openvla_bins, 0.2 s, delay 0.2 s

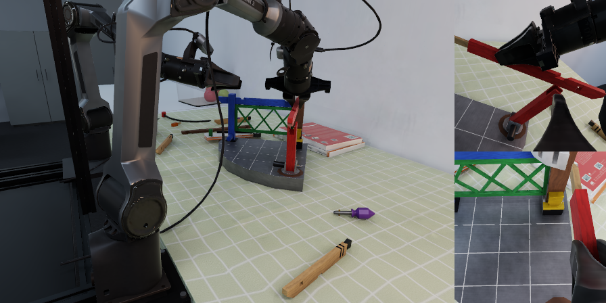R 172 -121 749, 20 42 88, 96 10 -26, 10. L 18 -160 694, 96 24 -15, -16 2 -99, 29. Camera 337, 0 -94 -34

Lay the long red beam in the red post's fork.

127 130 129 128 128 128 0 128 128 128 128 128 128 77
